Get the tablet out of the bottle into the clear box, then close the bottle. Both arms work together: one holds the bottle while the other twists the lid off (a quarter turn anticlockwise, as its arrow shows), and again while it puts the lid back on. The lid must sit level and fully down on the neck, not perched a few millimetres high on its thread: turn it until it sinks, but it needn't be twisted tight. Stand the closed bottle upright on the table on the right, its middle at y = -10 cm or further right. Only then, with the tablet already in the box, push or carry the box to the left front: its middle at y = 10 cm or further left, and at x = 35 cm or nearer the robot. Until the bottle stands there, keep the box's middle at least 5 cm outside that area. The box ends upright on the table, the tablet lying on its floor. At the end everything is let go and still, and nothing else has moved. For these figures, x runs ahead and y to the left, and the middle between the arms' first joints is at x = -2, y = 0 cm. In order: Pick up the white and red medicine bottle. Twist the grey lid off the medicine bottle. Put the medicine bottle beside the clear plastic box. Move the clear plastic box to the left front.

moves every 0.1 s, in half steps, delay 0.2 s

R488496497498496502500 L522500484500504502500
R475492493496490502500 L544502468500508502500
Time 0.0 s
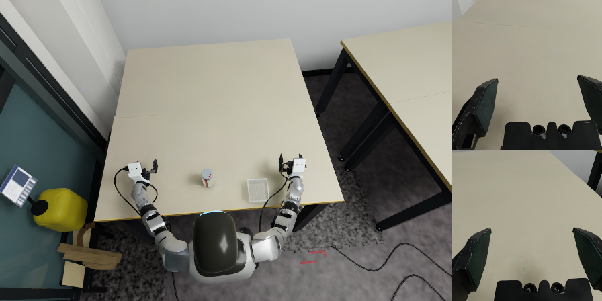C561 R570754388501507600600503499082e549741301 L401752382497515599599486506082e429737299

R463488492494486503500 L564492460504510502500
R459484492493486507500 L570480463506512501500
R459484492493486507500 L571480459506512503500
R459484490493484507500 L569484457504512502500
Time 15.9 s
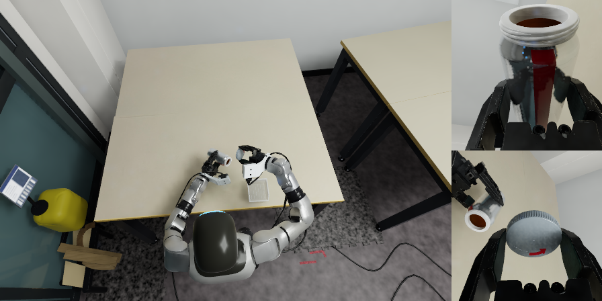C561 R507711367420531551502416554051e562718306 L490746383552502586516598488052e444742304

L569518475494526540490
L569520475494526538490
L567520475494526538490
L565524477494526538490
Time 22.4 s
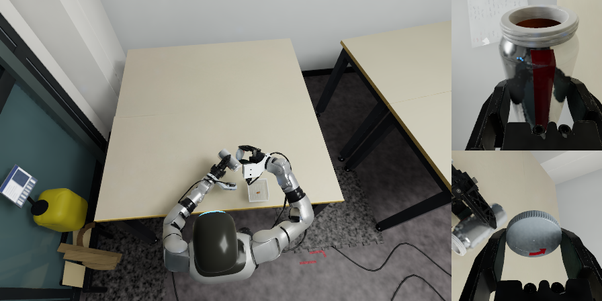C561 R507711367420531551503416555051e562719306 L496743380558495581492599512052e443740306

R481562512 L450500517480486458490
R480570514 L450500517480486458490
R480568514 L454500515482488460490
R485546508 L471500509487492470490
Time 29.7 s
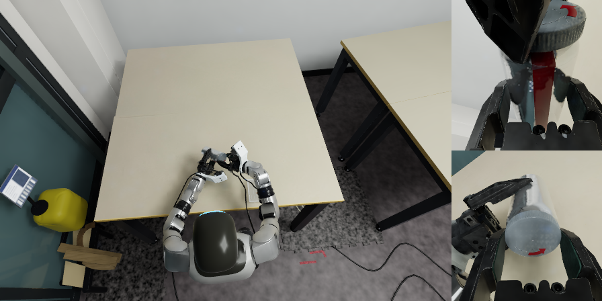C561 R488742377421533551560529574053e537736315 L480744386540492591533594494052e443742304

L504498498
L506498499
L506498499
L504498498
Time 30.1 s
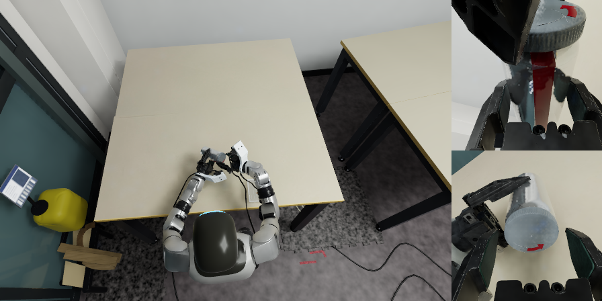C561 R489742377421533551561529574067e538736314 L479744387539492592533594494052e442742304

R511492491 L504498500
R524488482
R539482474 L502502498496500496490
R547478471502502502500 L500506498495500491490
R547480477504504502500 L503510494488500481490
R544484484506506501500 L503518492481498472490
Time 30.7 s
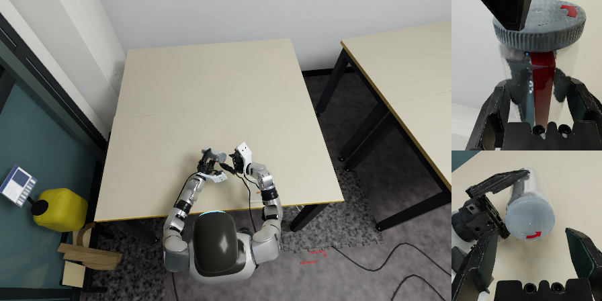C561 R495740373422534552562528574067e541737312 L480744386539492592534594494052e443743303

R541488494508508501506 L503522490476498463490
R543492496510510501506 L503522490476498461490
R542492498510510501507 L503522490476498461490
R542490500512510499500 L505522490476498461490
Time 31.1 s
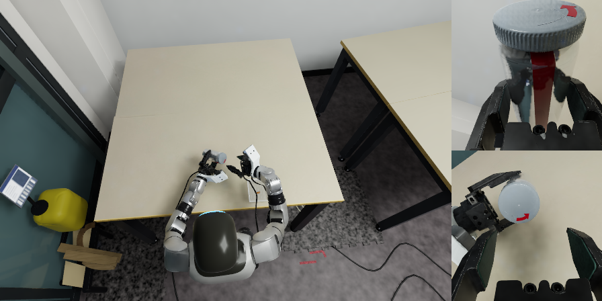C561 R502740371425533557565525572072e546738308 L480747385537496593551584484052e445745302

R542490500510510499505 L507522489474500461490
R542492500510510499500 L507524489474500461490
R540494500510510499505 L507524489476500461490
R536496500510510499500 L507524489476498461490
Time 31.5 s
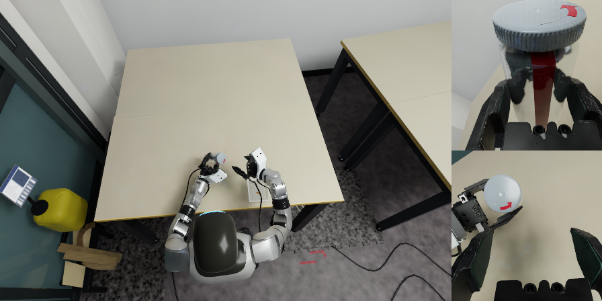C561 R509739371428531563569521569078e549739304 L481750384535501594569567474052e447747299

R526498499510510499500 L509524487476500461490
R516500498508510499500 L509522487474500461490
R510502499508510499500 L511522487474500461490
R504504498508508499500 L512522485474500461490
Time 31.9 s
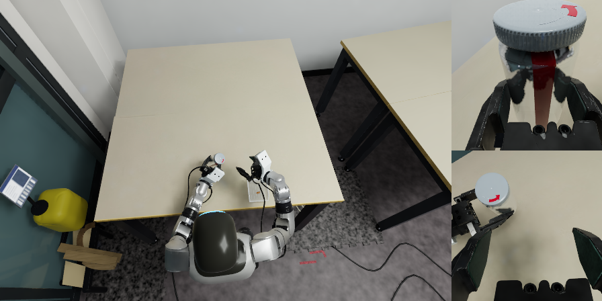C561 R513739370431528567572517567081e550741301 L482754382534506594583545467052e450749297

R502506498508508499500 L514524485476502461490
R500508496506508497500 L514524485476502461490
R498508496506508497500 L516528486478502463490
R498510496506508497500 L516532486477502465490
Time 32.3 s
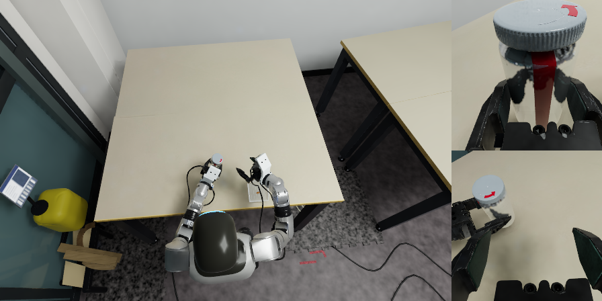C561 R513740369434525571575514565081e549743298 L482757381534511593591520464052e452751295

R498510496506508499500 L513536487484502476490
R499510494506508499500 L511544489488504485490
R497510494506508499500 L511540489495504491490
R497510494506508497500 L513532491496504496490
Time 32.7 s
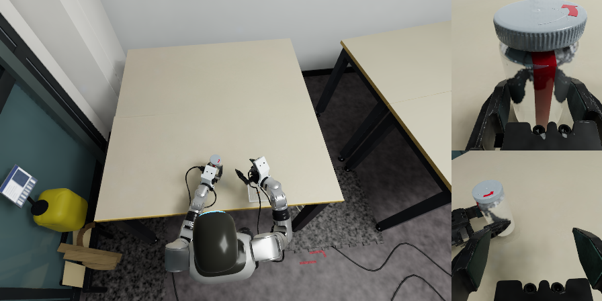C561 R512742368437524574578512562081e548745295 L483762380535515593593502465052e454751294

R496510496506508497500 L513518491
R497510494506508497500 L513512493
R497512494506506499500 L515506494
R497512494506506497500 L513506493
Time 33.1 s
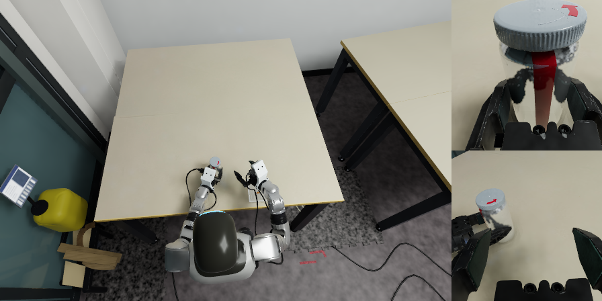C561 R511743367440522577580509559081e547747292 L482765380535515593594500465052e455751294

R497510494506508497500 L513506493500506498521
R495510493506508497500 L515506494498506500521
R495510493506506499500 L508500483498504500516
R497512494504506498500 L499490472
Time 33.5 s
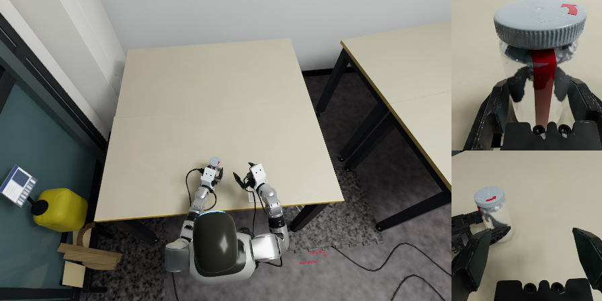C561 R510745366444519580583506556081e545749289 L483766379536515592593500464069e455752293

R497512494504506498500 L488472459
R495512491506506497500 L485462450
R491512493506506497500 L483446448
R486512495504506498500 L485434448
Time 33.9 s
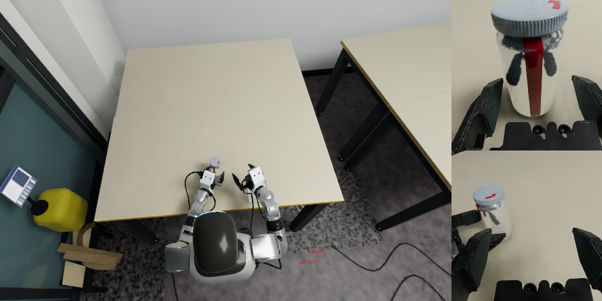C561 R510746365447517583584504553081e543751287 L481764373536516592593499463071e453754288

R486512497 L488442459
R476520501 L472448465500498498500
R465526504502502498500 L453452469500494498500
R465530504 L450460475500494500500
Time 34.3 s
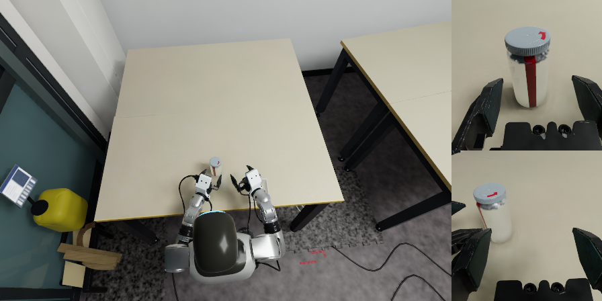C561 R507748365449515585586502551081e541752285 L479753365538515591593500462071e449756282

R463526504 L441472486500492500500
R459526506 L426484494498488500500
R455528507 L414490499498486498500
R467522505 L438494500498490498500
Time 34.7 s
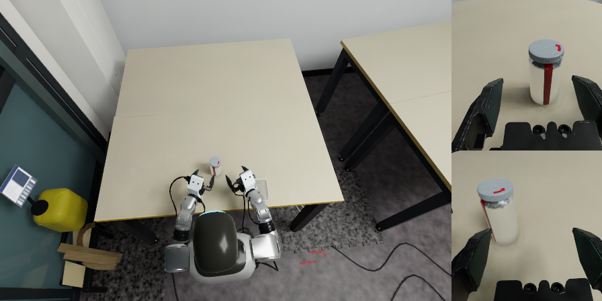C561 R501752366450515585586502550081e538753285 L468747363532514594594500467071e445755280

R470522503 L436496499498490500500
R463524504 L428496500498488500500
R457526506 L411494501498486500500
R466522502 L430498501498488498500
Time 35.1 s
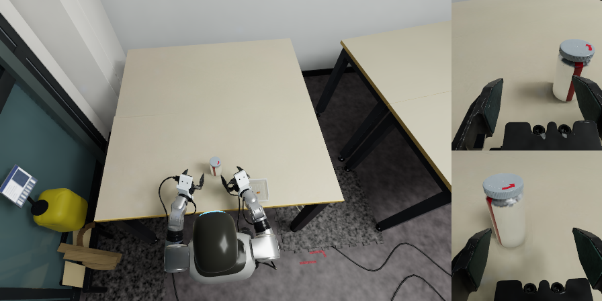C561 R496756368450516585586502550081e534753287 L457745363527514595596500473071e441754279

R472518501 L427500502498488500500
R472516499 L421498502498488500500
R470514501 L407494504498486500500
R476512499 L427492502500488500500
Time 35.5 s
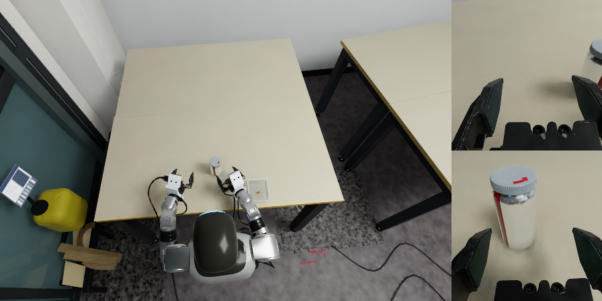C561 R491759369450516585587501550081e531753288 L445744364521515597598499479071e438753279

R482506498 L427492502500488500500
R488504495 L419490502500486500500
R490500495 L405490504500484500500
R490500495 L425492502502488498500
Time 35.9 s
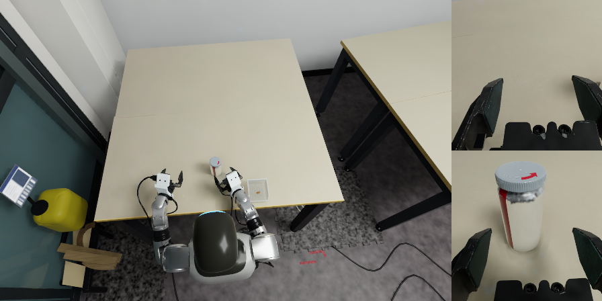C561 R489760369451516585587501550081e530753288 L433743364515516598599499485071e434751279

R490500495 L426492500502488498500
R490500495 L424490500502488500500
R492500495 L419488502500486500500
R496500498 L430490501500488500500
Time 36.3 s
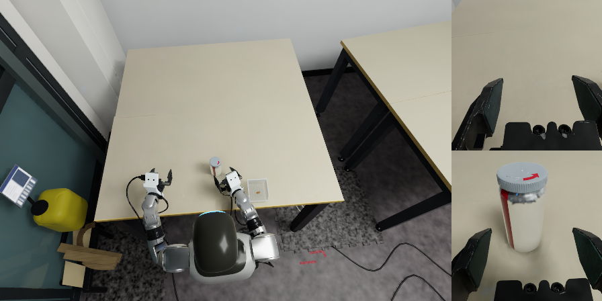C561 R489760369450516585586501550081e530754288 L421742365509515598600498492071e430749280

L448492499500490500500
L456492497502492500500
L460492498502494502500
L460492498502494502500
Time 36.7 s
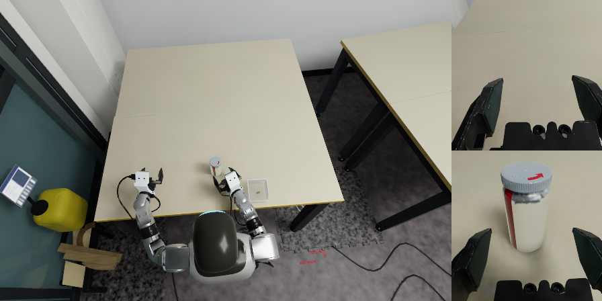C561 R488760369450516585586501551081e530754288 L413741366504516599600498496071e428747282

L464492496502494502500
L466492496502494502500
L466490496502492502500
L466490496502492502500
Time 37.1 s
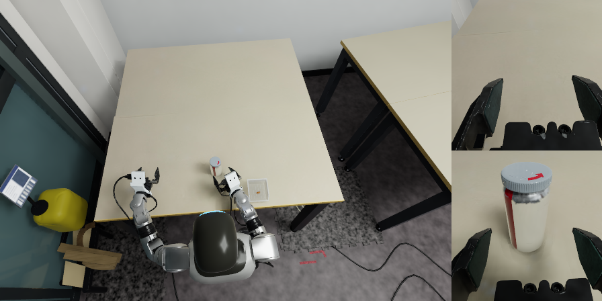C561 R488760369450516585586501551081e530754288 L409741366503515599600497498071e427746282

L468490497500494502500
L474492495500494504500
L480494496
L483496494
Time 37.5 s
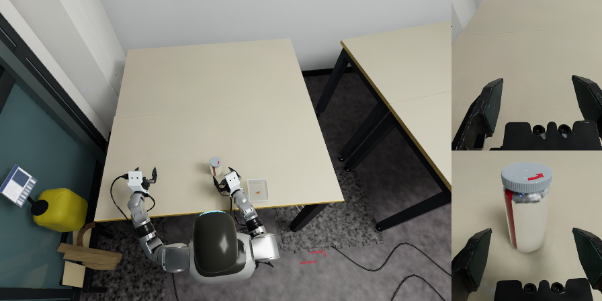C561 R488760369450516585586501551081e530754288 L406740366501515599600497499071e426745283

L485494494
L485494494
L485494494
L488496497
L492500497
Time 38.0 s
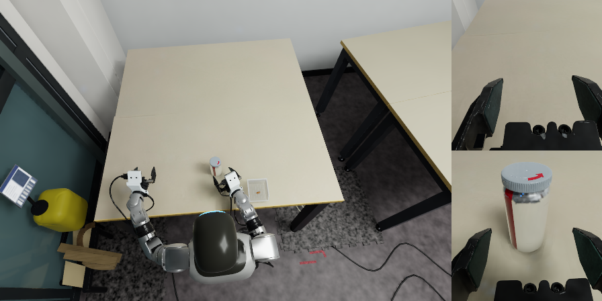C561 R488760369450516585586501551081e530754288 L406739366500515599600498500071e426744283

L496502498
hold
hold
hold
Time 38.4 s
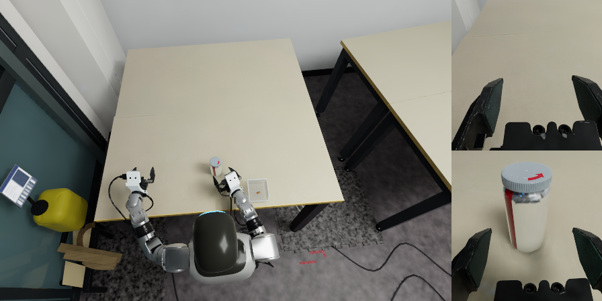C561 R488760369450516585586501551081e529753289 L405739366500515599600498501071e425744283

hold
R491502513
R481504526
R474516537
R473526543
R478528540
